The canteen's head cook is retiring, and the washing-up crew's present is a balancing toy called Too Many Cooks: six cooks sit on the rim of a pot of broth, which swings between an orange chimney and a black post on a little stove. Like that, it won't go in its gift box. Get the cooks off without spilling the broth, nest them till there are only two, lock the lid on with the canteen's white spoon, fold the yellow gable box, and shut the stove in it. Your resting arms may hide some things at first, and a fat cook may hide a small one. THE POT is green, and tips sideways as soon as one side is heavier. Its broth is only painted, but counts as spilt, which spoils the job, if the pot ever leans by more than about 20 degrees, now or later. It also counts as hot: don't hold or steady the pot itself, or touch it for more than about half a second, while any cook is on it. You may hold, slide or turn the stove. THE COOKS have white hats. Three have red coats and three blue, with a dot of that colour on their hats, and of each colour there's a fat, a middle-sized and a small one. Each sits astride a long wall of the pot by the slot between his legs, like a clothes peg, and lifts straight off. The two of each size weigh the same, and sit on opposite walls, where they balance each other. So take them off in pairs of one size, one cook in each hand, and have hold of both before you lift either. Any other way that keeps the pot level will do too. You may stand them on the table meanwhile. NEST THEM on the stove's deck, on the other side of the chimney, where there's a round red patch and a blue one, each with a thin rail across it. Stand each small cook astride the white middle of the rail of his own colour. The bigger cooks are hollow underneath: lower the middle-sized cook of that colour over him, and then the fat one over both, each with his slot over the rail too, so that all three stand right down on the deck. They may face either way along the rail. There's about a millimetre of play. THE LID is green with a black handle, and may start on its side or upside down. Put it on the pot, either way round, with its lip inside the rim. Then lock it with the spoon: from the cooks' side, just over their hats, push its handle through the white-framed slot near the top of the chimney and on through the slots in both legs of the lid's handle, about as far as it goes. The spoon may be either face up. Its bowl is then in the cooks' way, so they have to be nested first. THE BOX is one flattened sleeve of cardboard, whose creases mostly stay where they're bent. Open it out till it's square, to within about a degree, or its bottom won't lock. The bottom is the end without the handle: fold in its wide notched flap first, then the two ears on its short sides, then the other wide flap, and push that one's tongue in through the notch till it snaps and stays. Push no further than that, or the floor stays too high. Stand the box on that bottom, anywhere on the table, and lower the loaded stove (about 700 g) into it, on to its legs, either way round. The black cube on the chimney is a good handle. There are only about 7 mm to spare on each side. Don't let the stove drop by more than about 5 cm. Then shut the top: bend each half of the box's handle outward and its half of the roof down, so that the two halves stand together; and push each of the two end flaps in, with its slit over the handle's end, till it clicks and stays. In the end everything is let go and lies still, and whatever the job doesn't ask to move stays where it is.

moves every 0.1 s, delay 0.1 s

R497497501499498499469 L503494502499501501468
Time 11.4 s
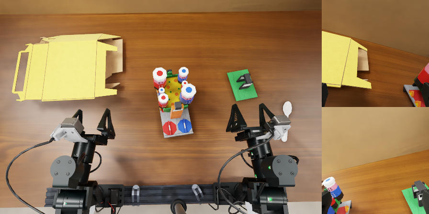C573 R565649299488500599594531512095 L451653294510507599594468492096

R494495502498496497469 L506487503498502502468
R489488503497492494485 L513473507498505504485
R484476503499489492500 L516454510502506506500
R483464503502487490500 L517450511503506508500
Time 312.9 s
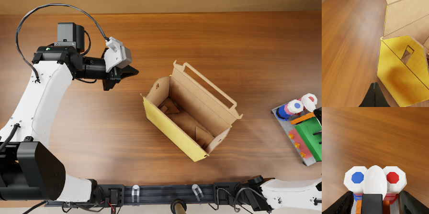C573 R626660300465556575591503541050 L484643321585549517521497402000

R499505500
R499503500
hold
hold
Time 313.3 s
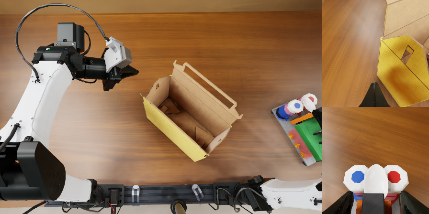C573 R626661300465556575591503541050 L484643321585549517521497402000

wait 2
R500501500500500500460
R500501500500500500460
R500501500499500500480
R500501500499500500490
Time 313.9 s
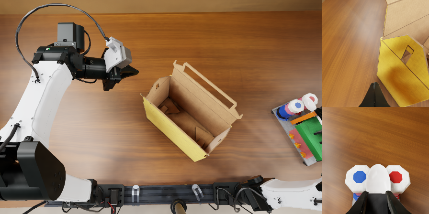C573 R626661300465556575591503541020 L484643321585549517521497402000

R500501500499500500490
R500501500499500500490
R503492501500500498490
R506482502501500497490
R505473502501500496490
R506463503502501496490
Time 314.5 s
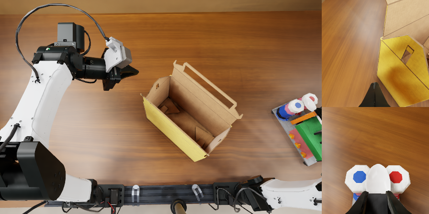C573 R625660300464558573591504542020 L484643321585549517521497402000

R503454506504502495490
R500446510507503495490
R491443515508505495490
R484444517508507497490
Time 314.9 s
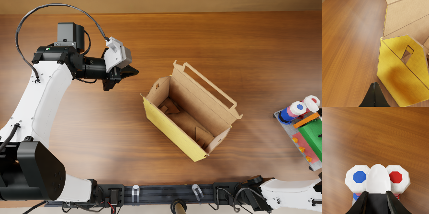C573 R625657299466563570592505540020 L484643321585549517521497402000

R478442521509510499490
R475442523509512501490
R470443523508512504490
R468443521508513506490
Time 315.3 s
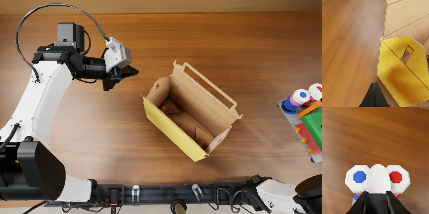C573 R618643306478564574595497531020 L484643321585549517521497402000

R469435521509512504490
R471426520510512502490
R469423518510512501490
R482432513510509499490
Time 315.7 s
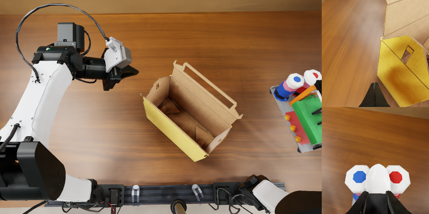C573 R607631312484563576598501520020 L484643321585549517521497402000

R481430510511509498490
R478427510510509497490
R471421511510509497490
R479430507511507497490
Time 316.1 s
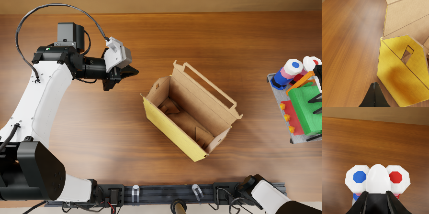C573 R601621316488564576599502514020 L484643321585549517521497402000

R482430507512508496490
R481433508509508496490
R475428509509508496490
R474426512511507497490
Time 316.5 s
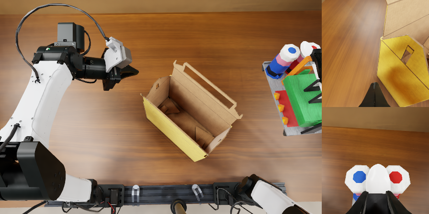C573 R589606319492563577600501510020 L484643321585549517521497402000

R476432512510507498490
R477439511508506499490
R477443511507505499490
R476443512508505499490
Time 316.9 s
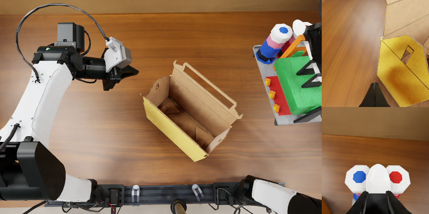C573 R578594322491564577599501510020 L484643321585549517521497402000

R488453509510506498490
R501463506511506498490
R510473501510507498490
R512476500509506497490
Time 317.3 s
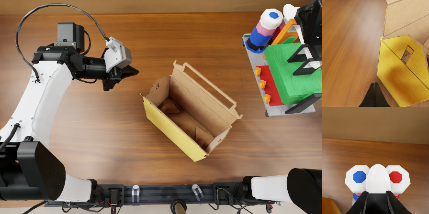C573 R571586325491564576600502510020 L484643321585549517521497402000

R510477500509505497490
R508477500509503497490
R507480500508503498490
R505486500506502498490
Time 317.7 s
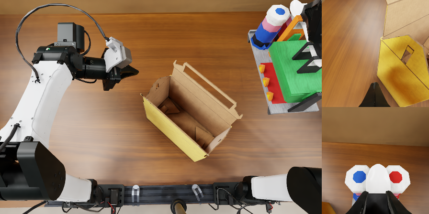C573 R572583325494560580600500507020 L484643321585549517521497402000

R503493500503501499490
R502497499
R501498499
R500498499
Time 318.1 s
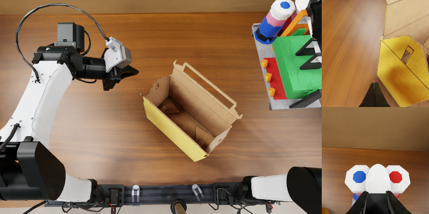C573 R573581326495558581600499506020 L484643321585549517521497402000

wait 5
R496502498499498500490
R492505497499497500490
R481506495498493500490
R472509492497490500490
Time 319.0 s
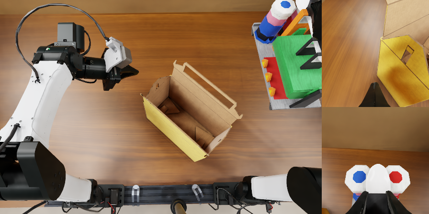C573 R573581326495558581600499506020 L484643321585549517521497402000

R459507489498486500490
R453506486498483500490
R460502487499486500490
R460501485499485500490
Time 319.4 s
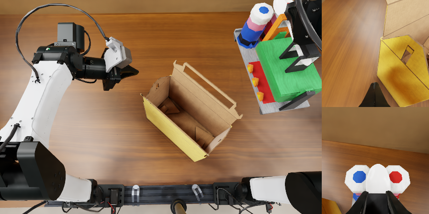C573 R561583324485560579598499519020 L484643321585549517521497402000

R458501484499484500490
R460501483500485500490
R459500481500484500490
R458500479500484500490
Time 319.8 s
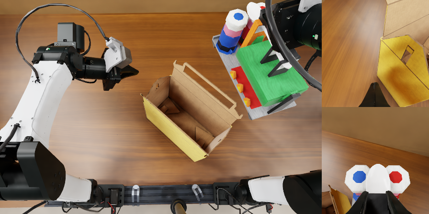C573 R549583321474560576594500533020 L484643321585549517521497402000

R461501480500485500490
R461501479500484500490
R461502478499484500490
R467503480499486500490
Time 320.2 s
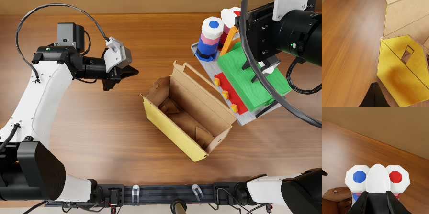C573 R535583316462560570588500548020 L484643321585549517521497402000

R466502478499486500490
R466503477499486499490
R474503481500489499490
R478501482500490500490
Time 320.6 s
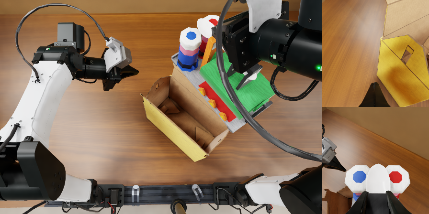C573 R525583311453560565581500559020 L484643321585549517521497402000

R481500483501491500490
R480499481501490500490
R485499485501492500490
R488499486500493499490
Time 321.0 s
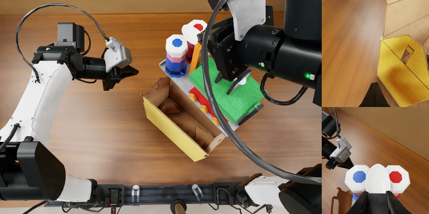C573 R519582308448559562576500565020 L484643321585549517521497402000

R489499486501494499490
R487498486501493500490
R488498489501494500490
R490498490501495500490
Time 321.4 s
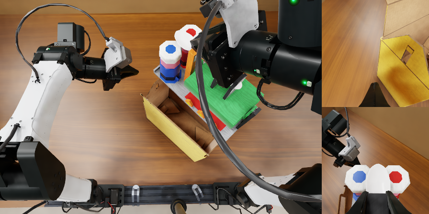C573 R516582305445559559573500568020 L484643321585549517521497402000

R489498490501495500490
R489497490501495500490
R491497492501495500490
R494499495501497500490
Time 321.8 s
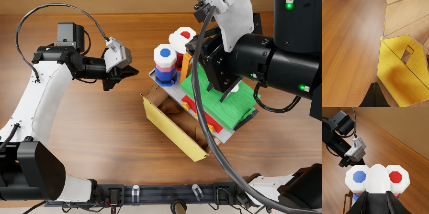C573 R514580302442558558570500571020 L484643321585549517521497402000

R494503497
R494505498499497499490
R495505498499497499490
R495505498
R495505498
R495505498
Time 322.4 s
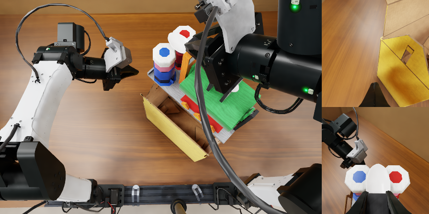C573 R513580302441557558570499572020 L484643321585549517521497402000

R497504498
R498502499
R499502499
hold
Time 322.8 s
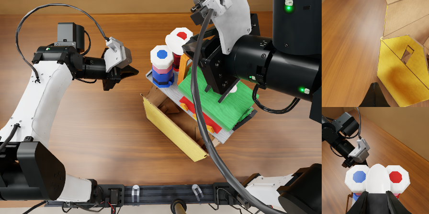C573 R513580301441557556568499573020 L484643321585549517521497402000

hold
hold
hold
R501500500501501500490
R502501500501502500490
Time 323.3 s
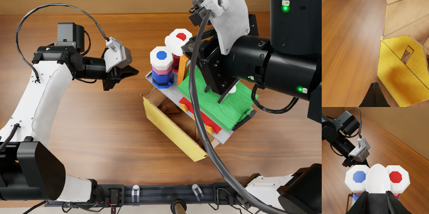C573 R512581301441558556568499573020 L484643321585549517521497402000

R503504499501503500490
R507504497501505501490
R508503495502505502490
R509503495502505502490
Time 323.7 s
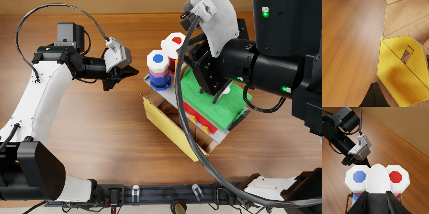C573 R511585302441559555568499574020 L484643321585549517521497402000

R508506496502505501490
R507510497501504501490
R506514498501504501490
R507516499501504501490
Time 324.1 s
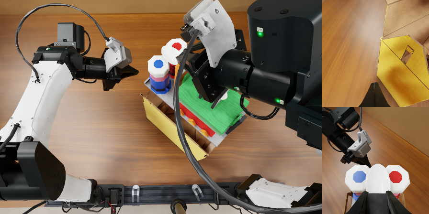C573 R511589301441558556568499573020 L484643321585549517521497402000

R507509499501504501490
R507507498501504501490
R506505498501503502490
R506505498501502502490
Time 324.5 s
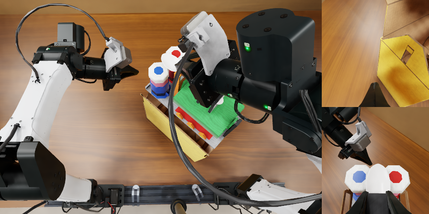C573 R511596301442559556568499573020 L484643321585549517521497402000

R506502498501502502490
R505500498501502502490
R504499498501502502490
R504500498501501502490
